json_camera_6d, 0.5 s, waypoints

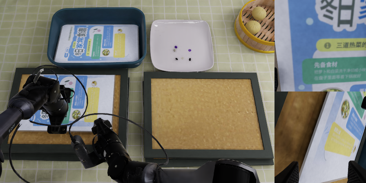R -110 116 819, -36 -34 87, -33 -83 -46, 50. L -234 77 852, -2 38 92, 1 -92 38, 93. Camera 866, 0 -41 -91
{"right": {"position": [-0.110, 0.116, 0.819], "rotation": [-0.872, 0.451, -0.189, -0.327, -0.825, -0.460], "gripper": 0.050}, "left": {"position": [-0.234, 0.077, 0.852], "rotation": [-1.000, -0.018, -0.009, 0.013, -0.924, 0.382], "gripper": 0.093}}

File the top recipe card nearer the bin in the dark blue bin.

{"right": {"position": [-0.127, 0.091, 0.839], "rotation": [-0.873, 0.446, -0.195, -0.327, -0.834, -0.444], "gripper": 0.050}, "left": {"position": [-0.234, 0.061, 0.841], "rotation": [-1.000, -0.012, 0.000, 0.012, -0.932, 0.362], "gripper": 0.093}}
